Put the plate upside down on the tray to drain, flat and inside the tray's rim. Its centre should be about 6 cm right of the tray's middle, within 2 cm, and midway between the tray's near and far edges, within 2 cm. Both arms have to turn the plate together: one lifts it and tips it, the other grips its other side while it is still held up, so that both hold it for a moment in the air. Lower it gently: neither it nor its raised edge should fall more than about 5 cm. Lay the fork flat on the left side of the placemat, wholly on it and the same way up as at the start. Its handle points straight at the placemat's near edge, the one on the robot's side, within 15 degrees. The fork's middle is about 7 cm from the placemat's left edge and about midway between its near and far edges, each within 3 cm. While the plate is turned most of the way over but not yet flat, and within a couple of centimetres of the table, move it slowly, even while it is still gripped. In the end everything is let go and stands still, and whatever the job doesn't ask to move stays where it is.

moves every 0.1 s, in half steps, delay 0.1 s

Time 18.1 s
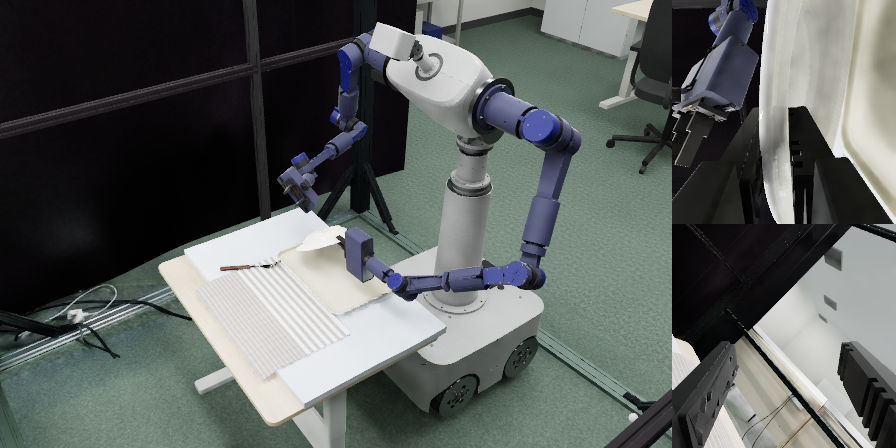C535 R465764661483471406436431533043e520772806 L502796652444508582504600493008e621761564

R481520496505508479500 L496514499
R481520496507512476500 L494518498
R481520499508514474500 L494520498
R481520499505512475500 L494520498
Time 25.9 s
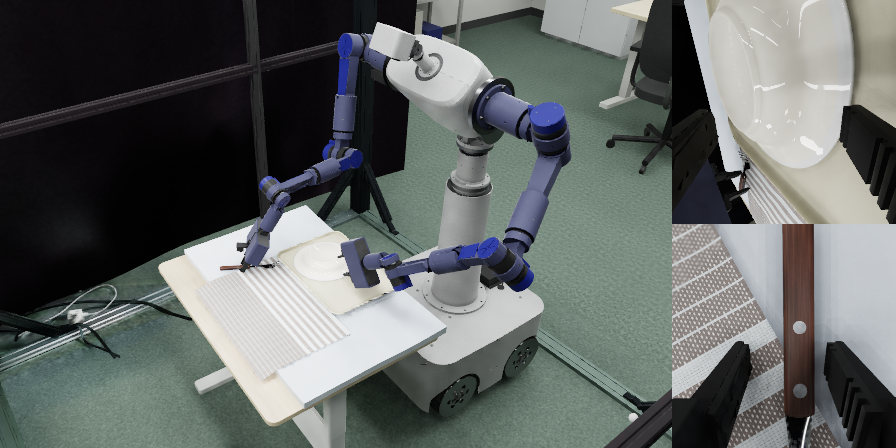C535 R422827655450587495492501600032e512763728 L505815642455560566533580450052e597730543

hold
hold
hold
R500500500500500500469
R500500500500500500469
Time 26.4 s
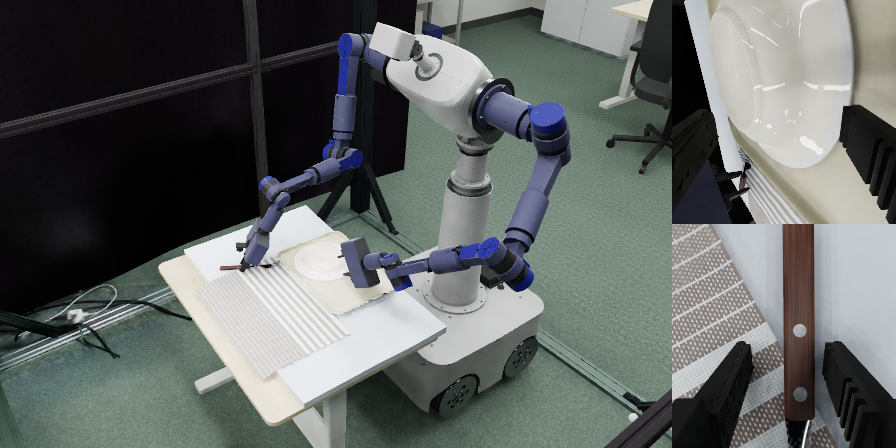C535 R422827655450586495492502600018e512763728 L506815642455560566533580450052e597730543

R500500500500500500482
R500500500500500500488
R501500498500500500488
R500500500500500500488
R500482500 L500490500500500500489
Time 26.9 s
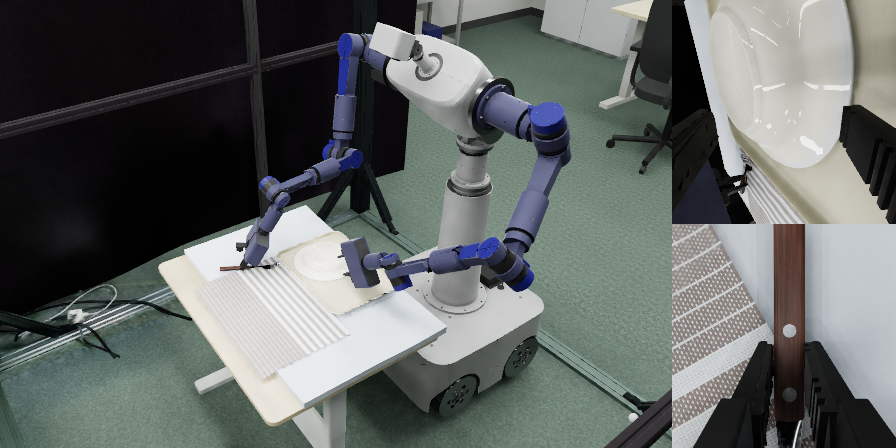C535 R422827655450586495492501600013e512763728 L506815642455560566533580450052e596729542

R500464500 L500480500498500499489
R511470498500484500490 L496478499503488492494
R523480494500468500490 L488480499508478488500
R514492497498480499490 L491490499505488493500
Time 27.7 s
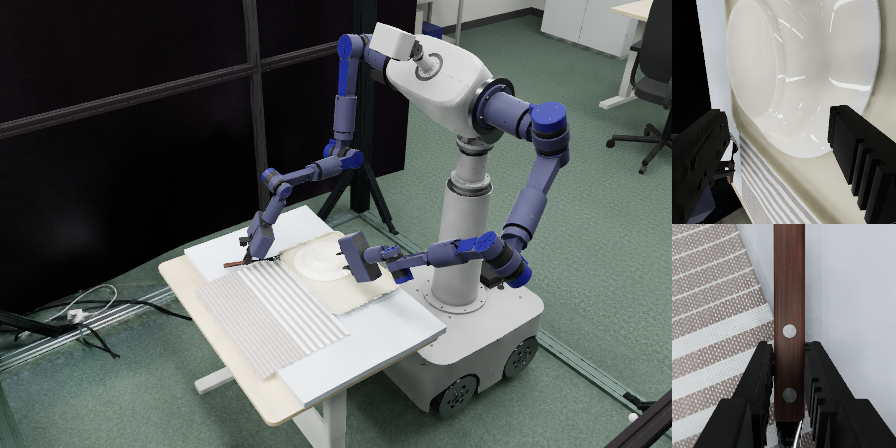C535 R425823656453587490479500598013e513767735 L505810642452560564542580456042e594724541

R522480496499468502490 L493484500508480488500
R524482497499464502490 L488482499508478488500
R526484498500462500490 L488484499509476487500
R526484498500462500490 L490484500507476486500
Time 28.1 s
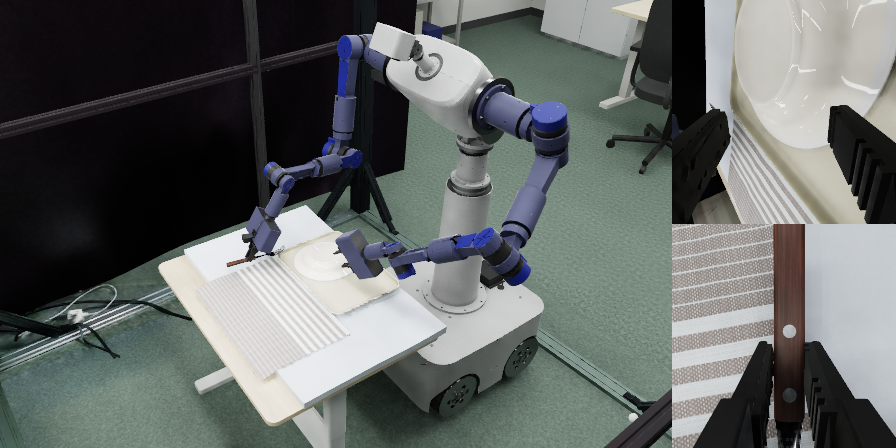C535 R430817654456586476453501588013e511770743 L502807641448561559556577470042e591720540

R524484497500464500490 L490484500507478486500
R526484498500464500490 L487482501509478487500
R526484498500464500490 L488482499509476487500
R526484498500464500490 L490482500507476486500
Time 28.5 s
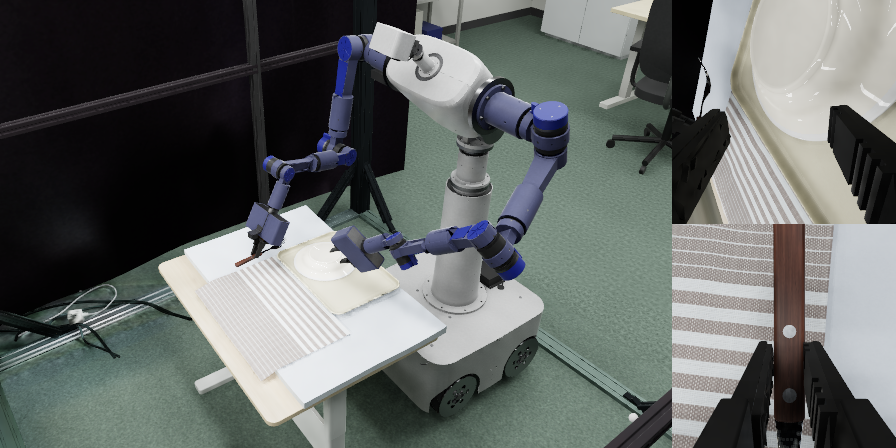C535 R435814654464586464430500571013e506772752 L500804641444563554569572487042e587715540

R524482497500464500490 L488482499507478486500
R524482497500464500490 L488482499509478487500
R524482497500462500490 L490484500509476487500
R526484498500462500490 L489484502508476484500
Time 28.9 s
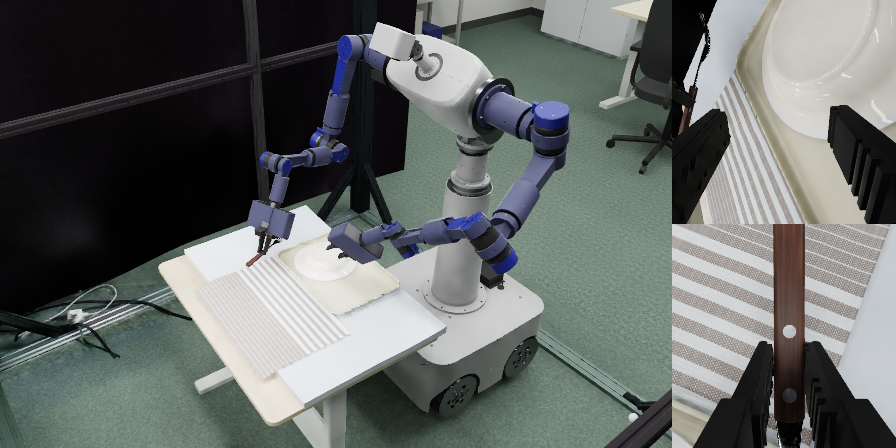C535 R441810653476586456412500548013e499772759 L498800641442566548577564505042e583710542

R524482500498464499490 L490482500508478484500
R524482497498464499490 L490482500509478487500
R524482497500464500490 L490484500509476487500
R526482498500464500490 L490484500507476486500
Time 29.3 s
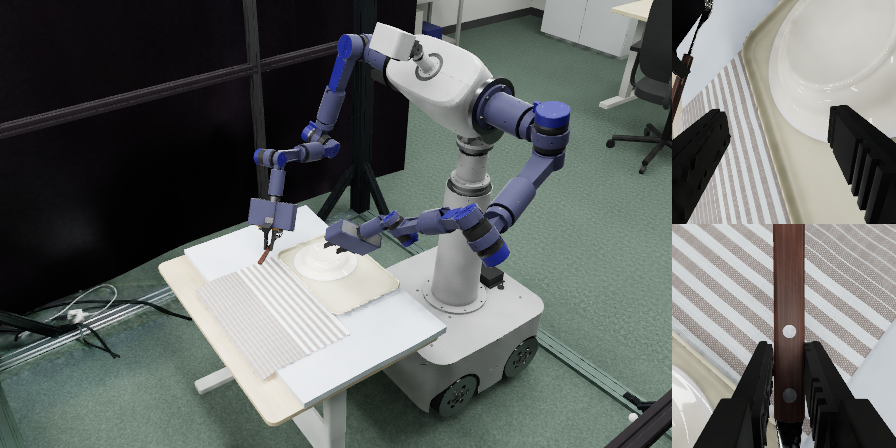C535 R447806652489586450402500521013e490769764 L496797641442570542581553524042e579705544

R524482497500462500490 L489482502507478486500
R524482497500462500490 L489482502509478487500
R524482497500464500490 L488482499509476487500
R526482498500464500490 L490484500507476486500
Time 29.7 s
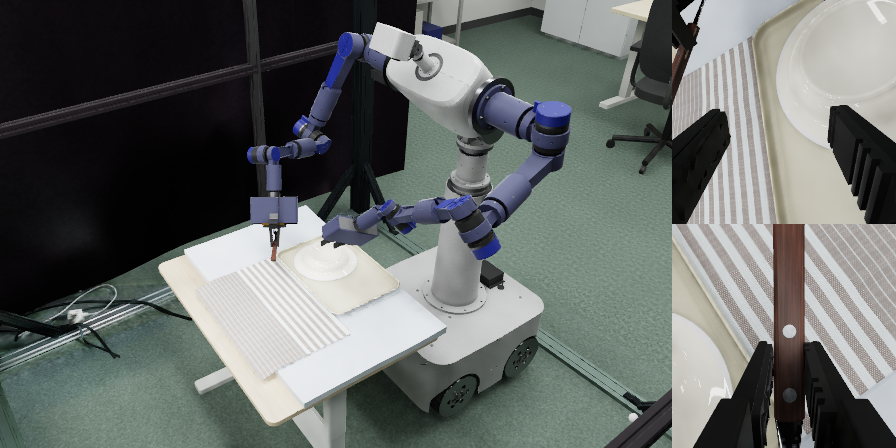C535 R453802651504586449400500492013e483766765 L494793641442573536580542542042e575701546

R526482498500464500490 L489482502507478486500
R524482497500464500490 L489482502509478487500
R526482498500462500490 L490482500509478487500
R526480498500462500490 L490484500508478484500
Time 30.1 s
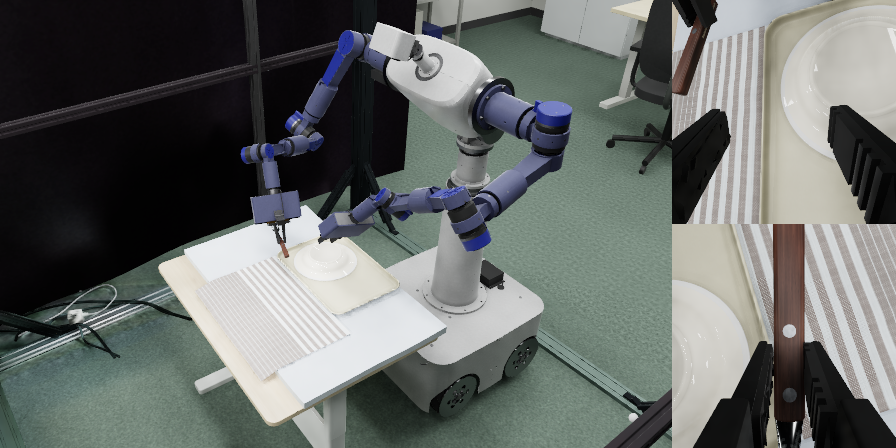C535 R459798651518586452407499463013e476761763 L492789641445577532575530559042e571696549

R524480497501464498490 L490482500508476484500
R524480497501464498490 L489482502509476487500
R525480495500464500490 L489484502509478487500
R527482496500464500490 L490484500507478486500
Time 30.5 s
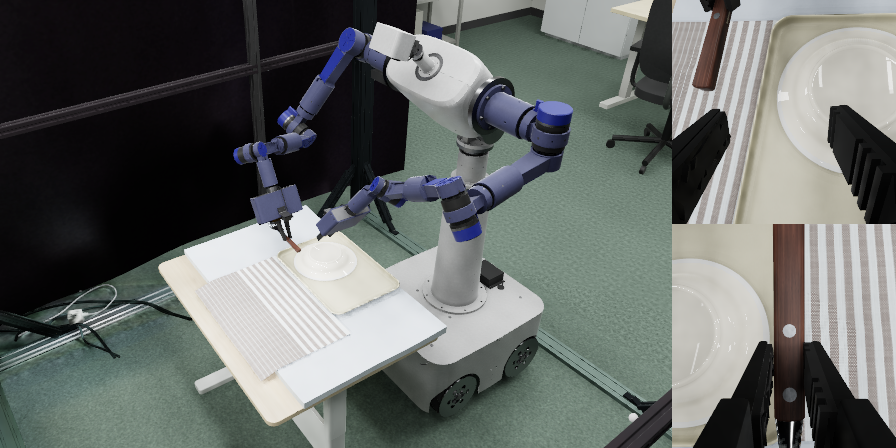C535 R463795651530586460421499439013e470756759 L490786642449581528567516573042e567691552

R527480496498462499490 L490482500507476486500
R526480498498462499490 L490482500509476487500
R524480497500464500490 L490482500509476487500
R522484496500470500490 L492486502506480487500
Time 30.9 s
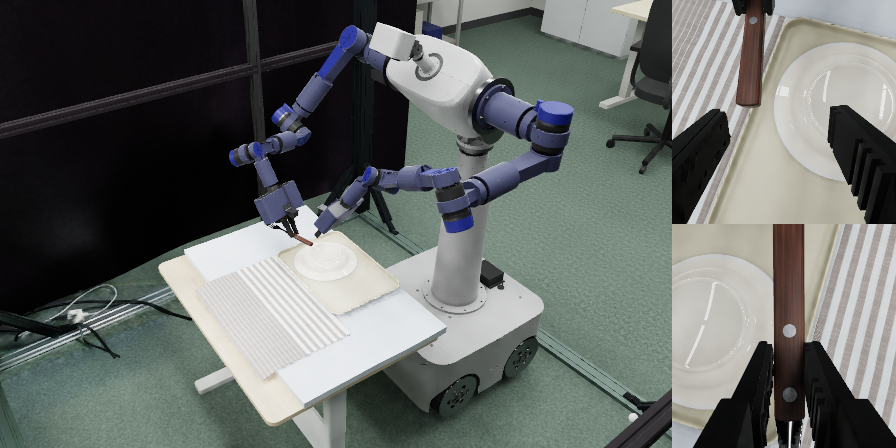C535 R469791651541586470442499418013e466751753 L488782642453585524553505585042e565687555

R519486496500474500490 L492488502505484489500
R511492498500486500490 L496492502503492495500
R503496499
hold
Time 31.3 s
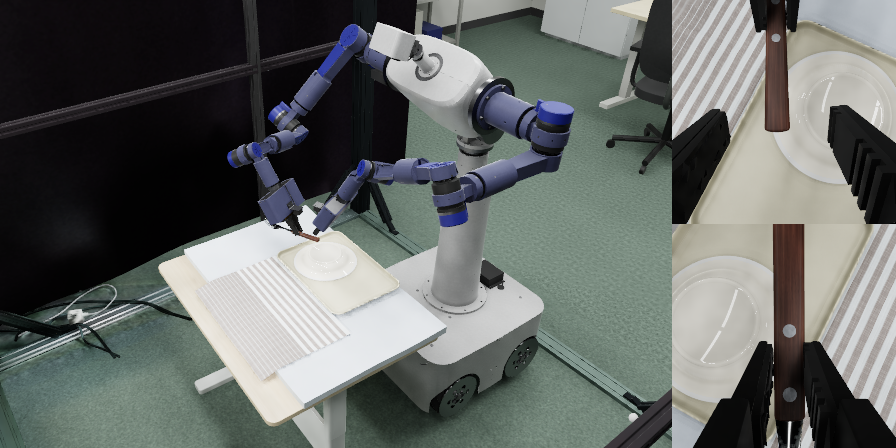C535 R472789650544586475452499412013e464748749 L487780642455586523547500588042e563685557

hold
L494506501
L491512503
L489516505
L488518504
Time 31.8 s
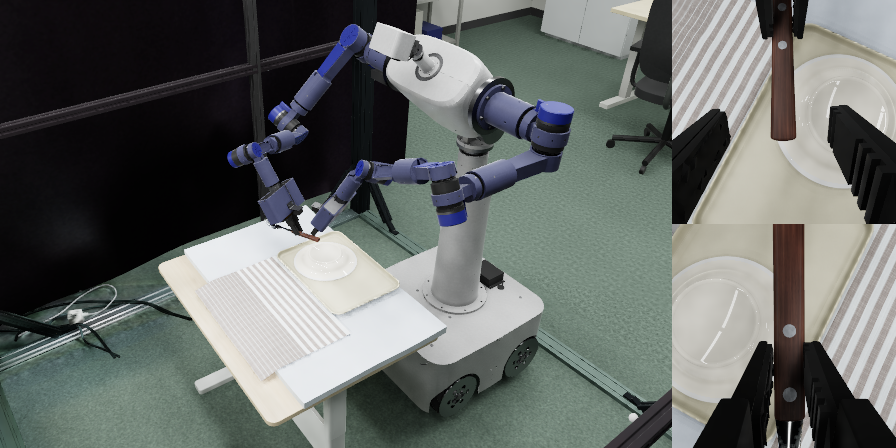C535 R472789650544586475452499412013e464748749 L485782642455586523546501589042e562686558

L488518507
L488516507
L492510504
L495510504501502498494
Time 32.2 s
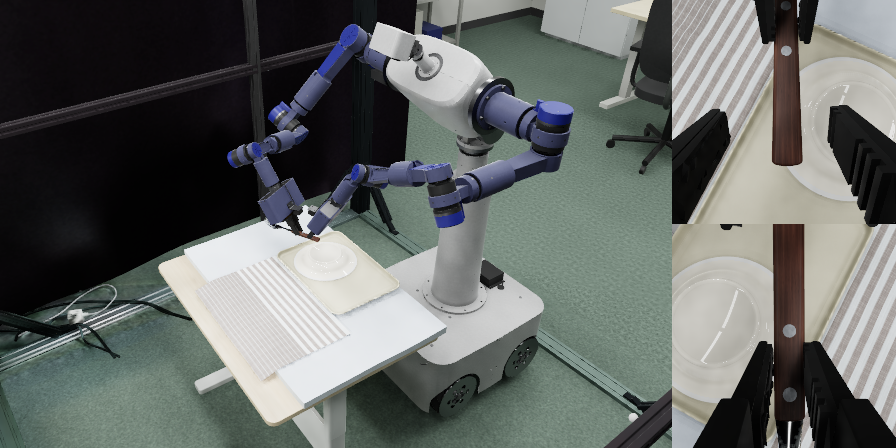C535 R472789650544586475452499412013e464748749 L482785643455586523546501589042e561688560

L495512504501502498494
L493510503
L497512501
L502512501
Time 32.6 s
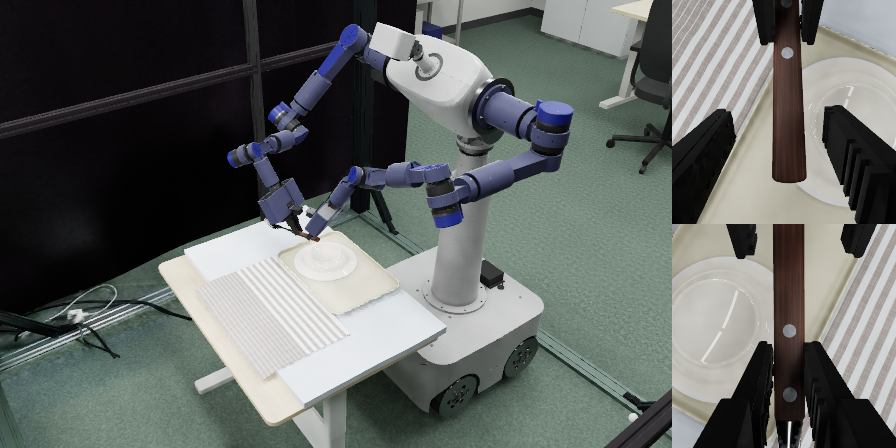C535 R472789650544586475452499412013e464748749 L481787644456587523546500589037e560689561

L502508501
L500508500500500500494
L500510500500500500494
L500506500
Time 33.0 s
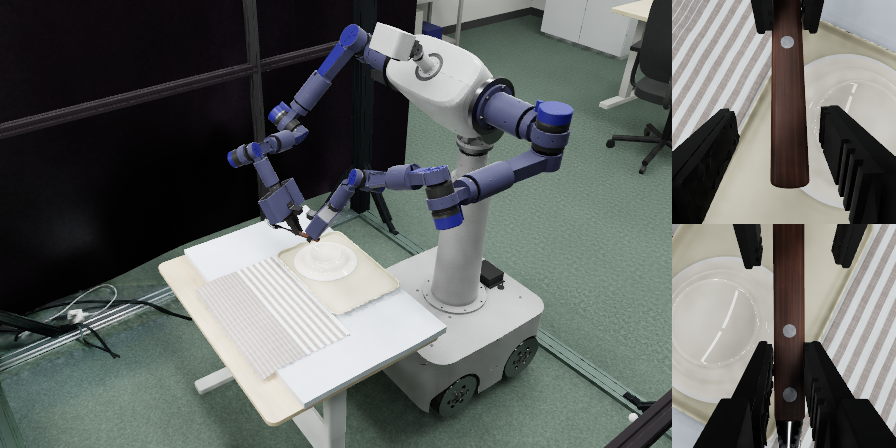C535 R472789650544586475452499412013e464748749 L481789644456587523547500588033e560691561

L500502500500500500468
L499500502500500500468
L501500503500502500482
L500500500500502500487
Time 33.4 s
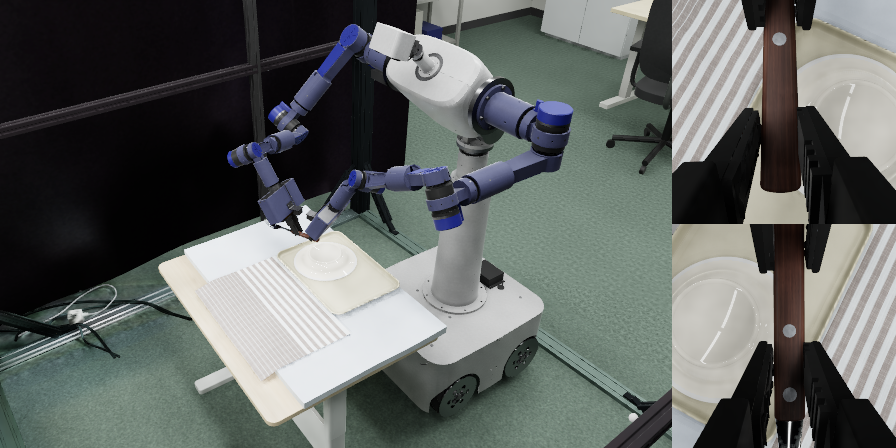C535 R471789650544586475452499413013e464748749 L481789644456586524547499588015e560691562

L500500500500500500487
L500500500499500502487
R501498498500498500538 L500502500
R500498500500500500538
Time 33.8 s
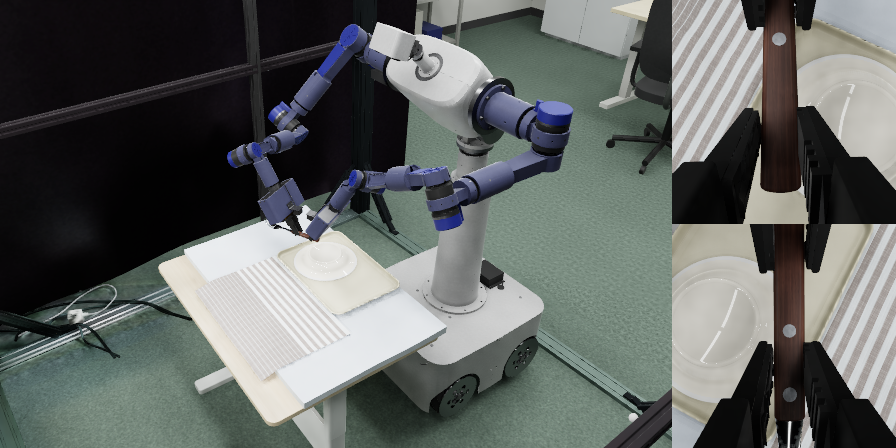C535 R472789651544586475452499412022e464748749 L481789644455586524547500588015e560692562

R497496501500500500528 L503504499
R497492501500500500511 L503508499
R498492499 L501510498
R497492501 L501510498
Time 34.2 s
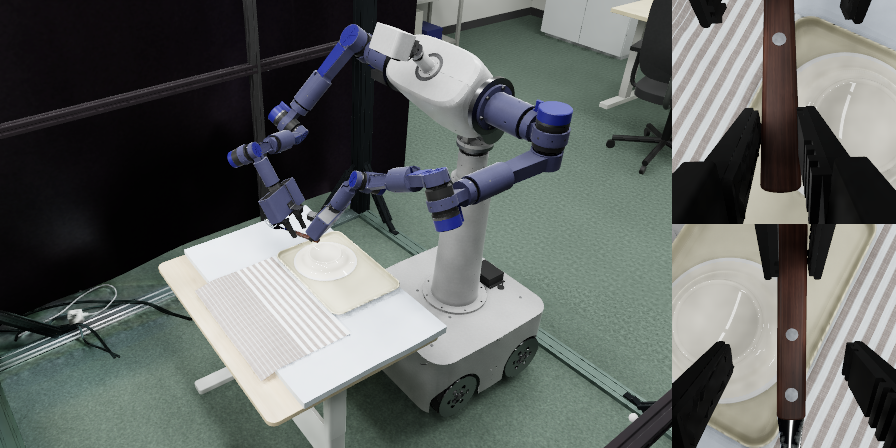C535 R472788651544586476453499412050e464748749 L482791645456586524548500588015e560693562

R499494502 L500506500
R500494500 L503506499
R498492499 L503508499
R497490501 L501508498
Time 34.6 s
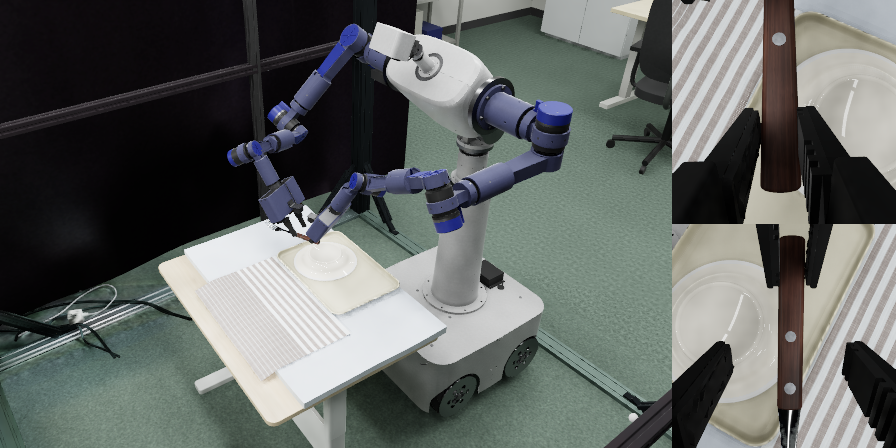C535 R472787651545586476453500412050e464747749 L482792645456586524548501588015e561694562

R499490502 L501508498
R500494500 L500506500
hold
hold
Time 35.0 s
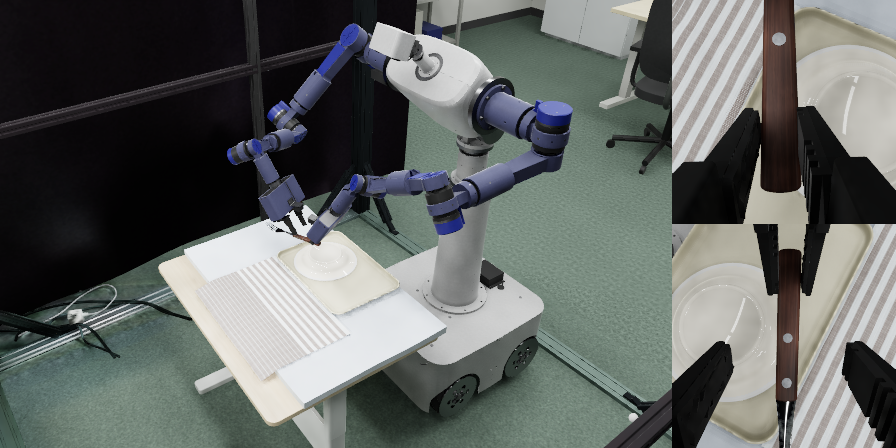C535 R472786651545586476453499412050e464747748 L482793645456587524548501588015e561695562

hold
hold
L500504493501496498490e501504498
L495512475501484498490e507514493
L489522449499470497490e515530486
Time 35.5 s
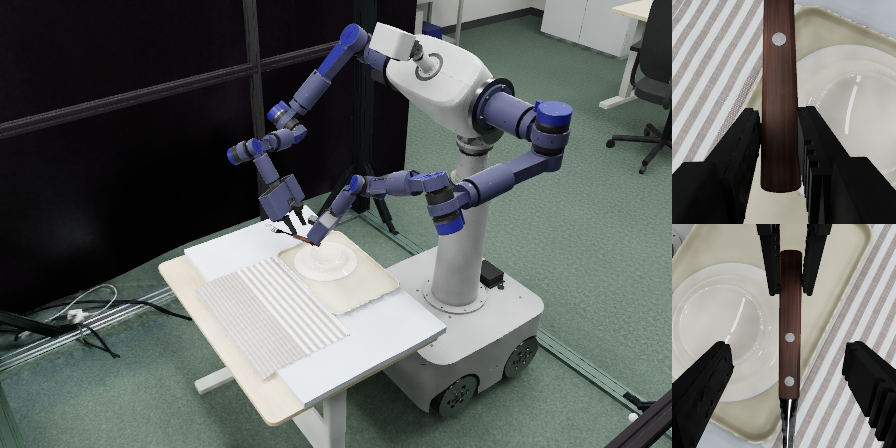C535 R472786651545586476453499412050e464747748 L482795643455587522543499590015e562697561

L489534424501460496490e524546480
L492544405501450496490e531554475
L498550390501442496490e536560476
L507554379501438498490e541562475
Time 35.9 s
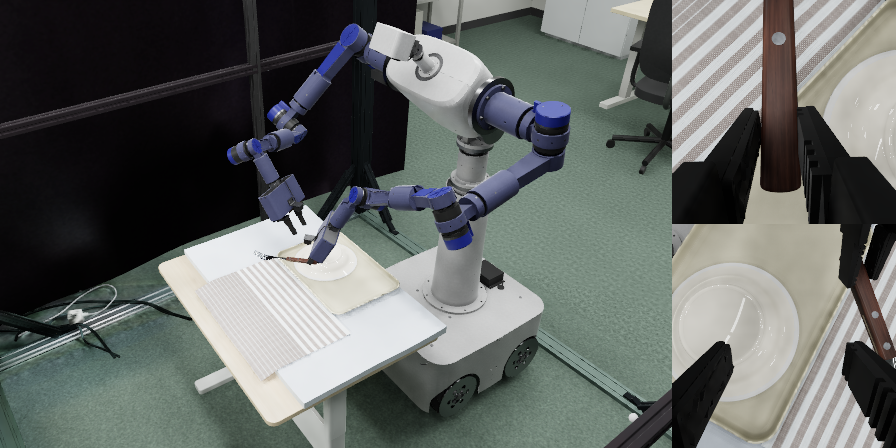C535 R472786651545586476453499412050e464747748 L480803622453588505506498600015e567707557

L518556374498438499490e545562477
L526556377497440501490e546560483
L532550386496446502490e545554484
L535542403496454502490e540544488
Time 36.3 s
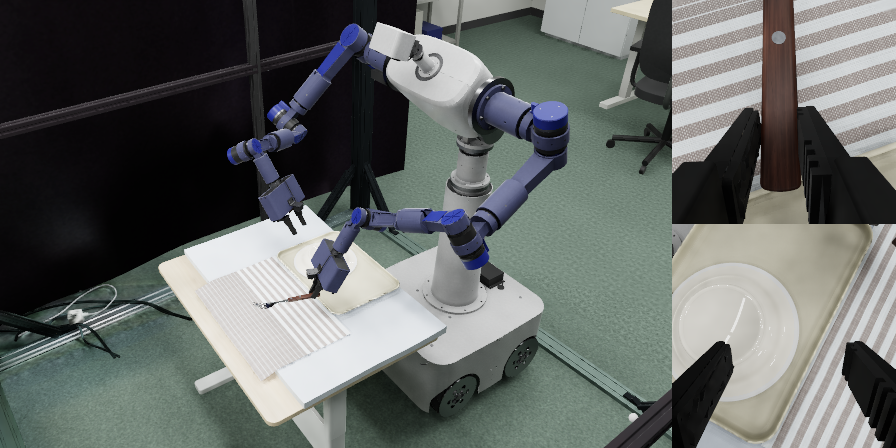C535 R472786651545586476453499412050e464747748 L484814596455587482461499592015e576719553

L530530428496464502490e529532493
L519518457496480502490e518520495
L507508486499494502490e507508497
hold
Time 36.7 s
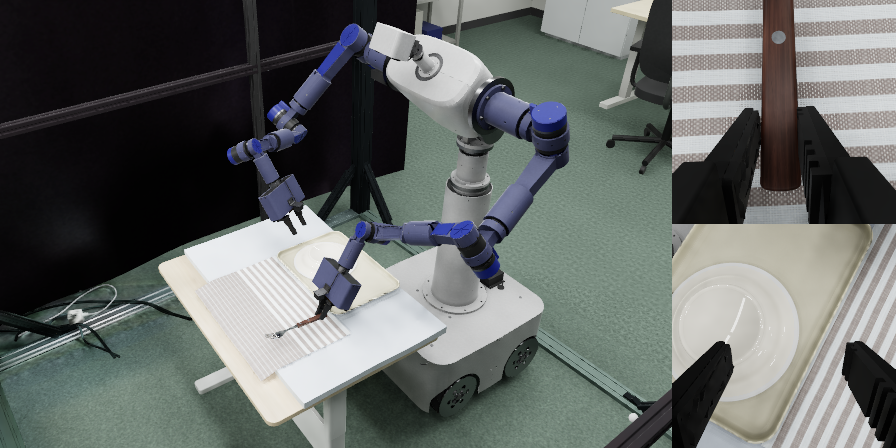C535 R472786651545586476453499412050e464747748 L488819585458586473446500584015e581724551

hold
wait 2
L501504498
L500510500
L500518500
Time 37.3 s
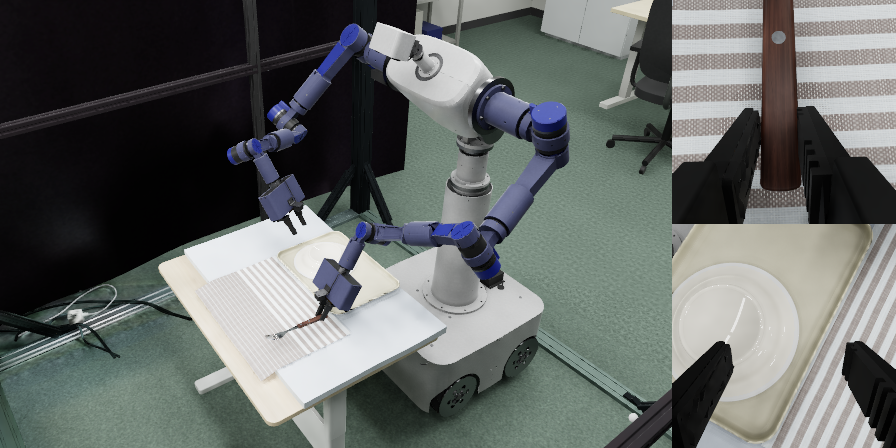C535 R472786651545586476453499412050e464747748 L488819584458586472445500584015e581725551

L500522500
L500524500
L500524500
L500518500
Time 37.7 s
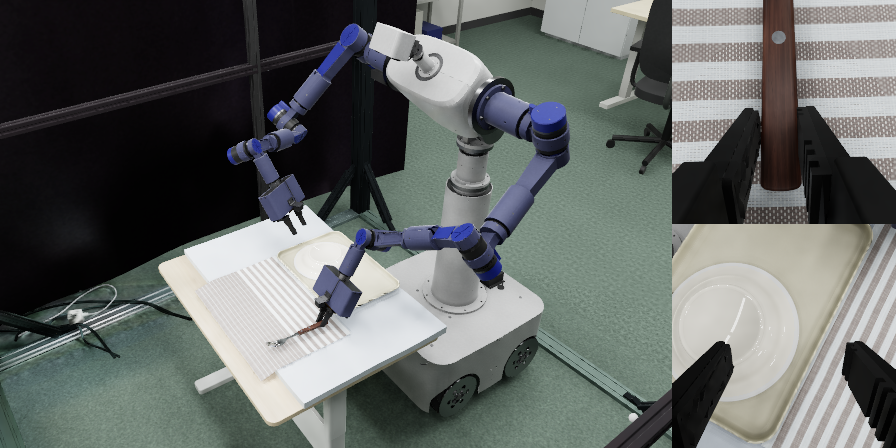C535 R472786651545586476453499412050e464747748 L489824583458586472445500583015e581727552

L500514500
L499508502499500497527
L501502503499500497527
L500498500500500500518
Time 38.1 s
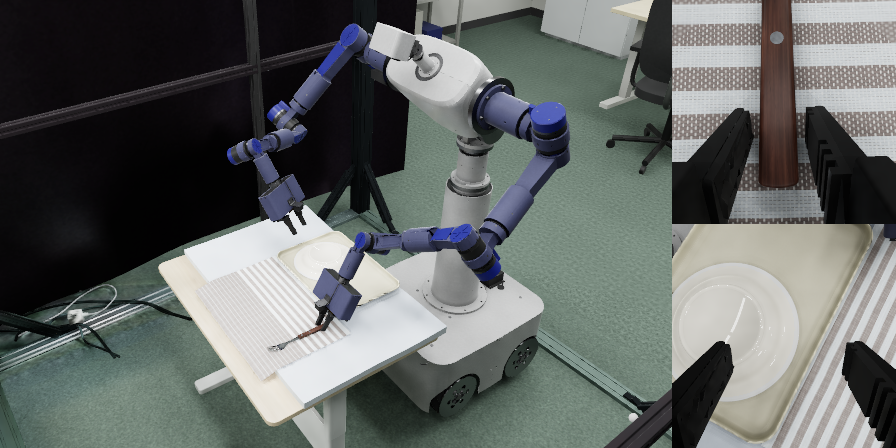C535 R472786651545586476453499412050e464747748 L489827584459587472444500583038e581728554

hold
hold
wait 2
L500488500
L500476500
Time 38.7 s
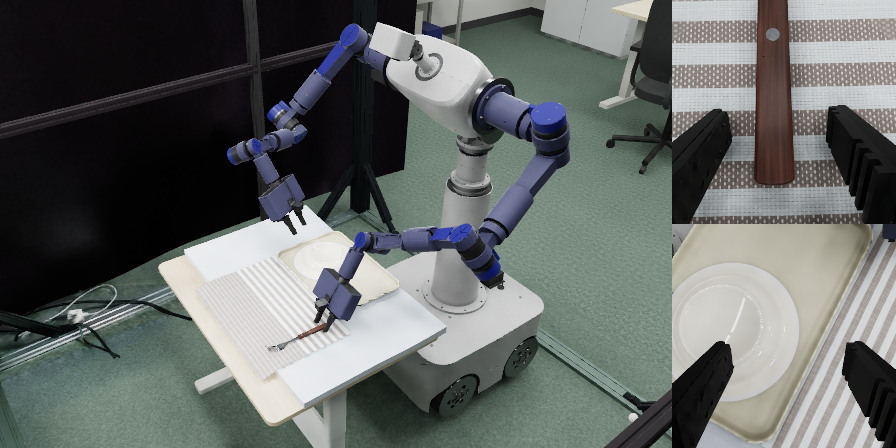C535 R472786651545586476453499412050e464747748 L489826584459587472444501583040e581727553

L508458506
L515440510
L526428515
L536424522
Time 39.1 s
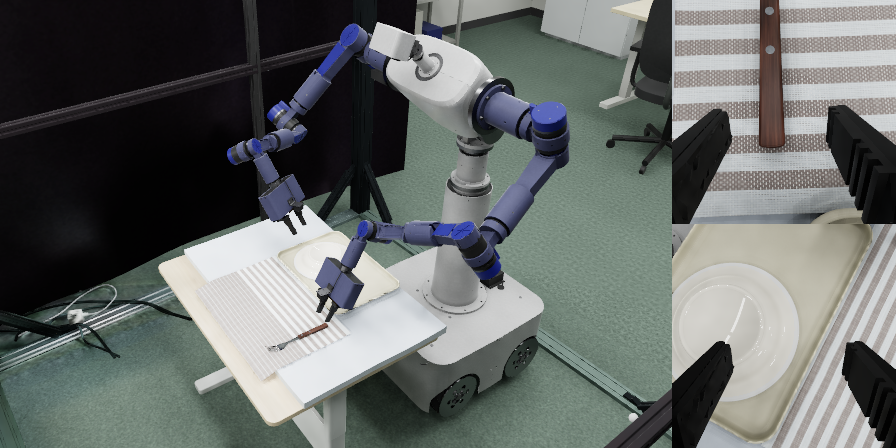C535 R472786651545586476453499412050e464747748 L492814587459587472445501584040e581723550

L529442517
L519458511
L510478507
L502494501
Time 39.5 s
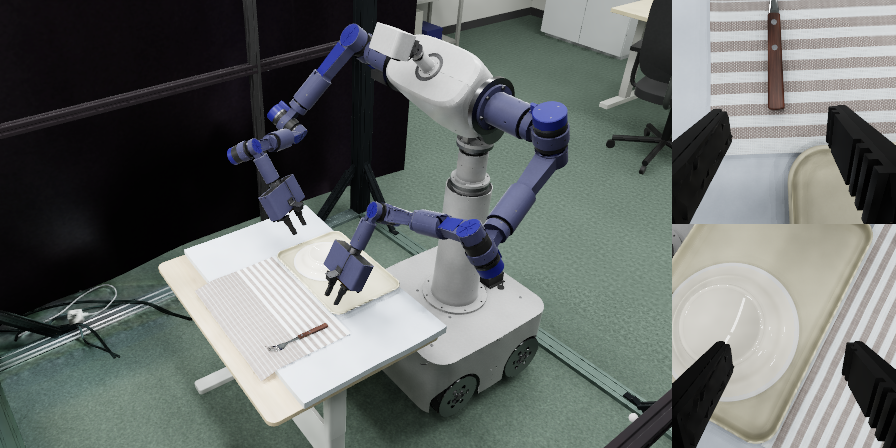C535 R472786651545586476453499412050e464747748 L497805590459587472445501584040e583720547

hold
hold
hold
hold
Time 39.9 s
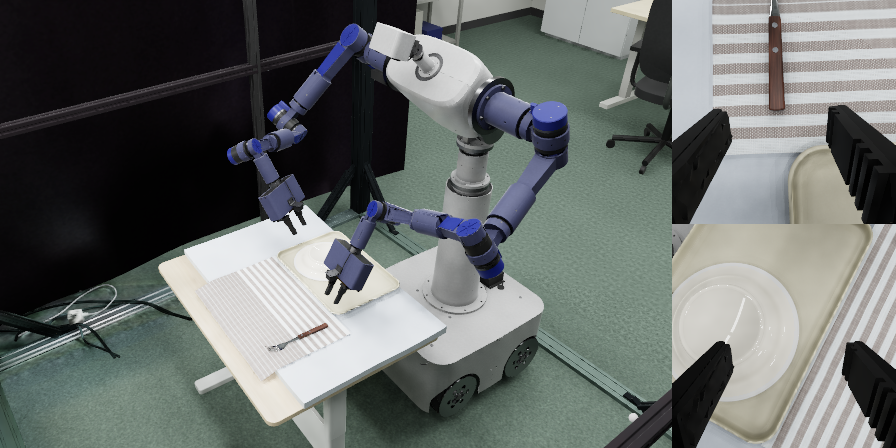C535 R472786651545586476453499412050e464747748 L497805590459587472445501584040e583719547

hold
hold
hold
hold
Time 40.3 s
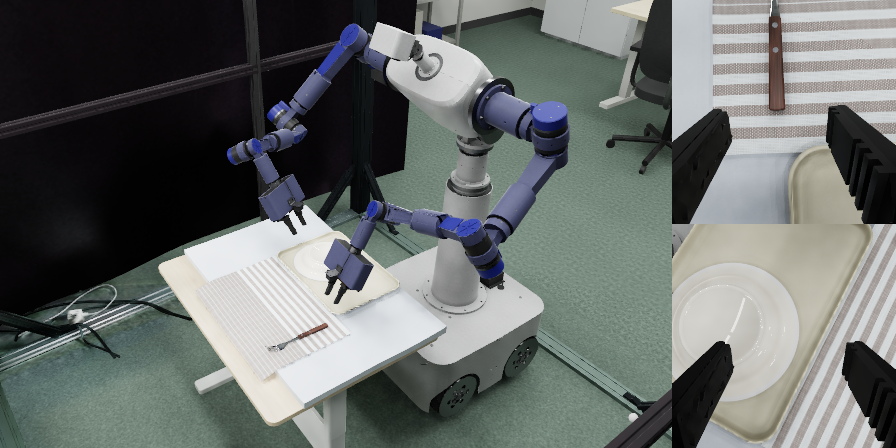C535 R472786651545586476453499412050e464747748 L497805590459587472445501584040e583719547

hold
hold
hold
hold
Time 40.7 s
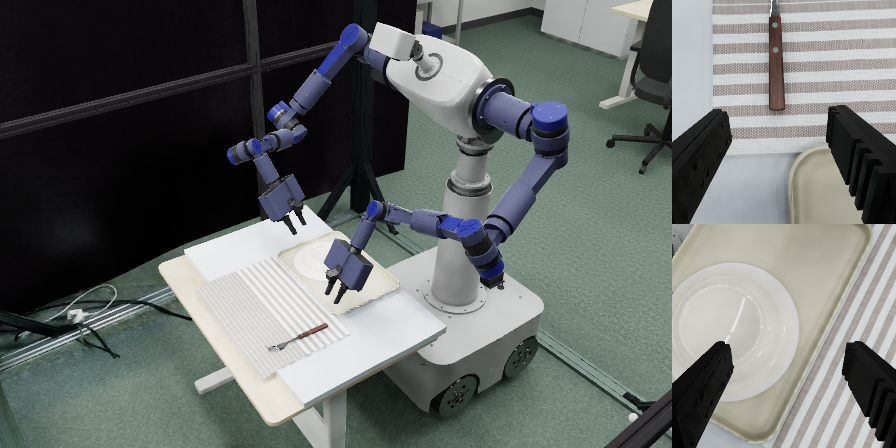C535 R472786651545586476453499412050e464747748 L497805590459587472445501584040e583719547

done
